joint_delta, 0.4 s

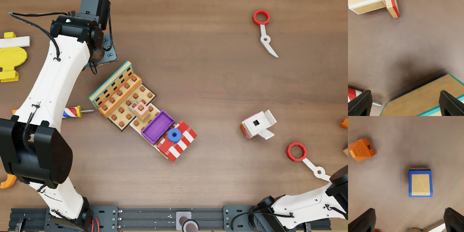R joints -57 108 81 -61 -2 2, 200 -542 87, 6 -2 -100, -85 -52 -4, 67. L joints -10 110 100 -65 -13 -28, 424 207 164, 29 17 -94, 33 -94 -7, 64. Camera 32 -2 896, 29 -1 -96, 0 -100 1

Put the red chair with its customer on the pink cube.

R488546517502518480501 L559556524598485506501
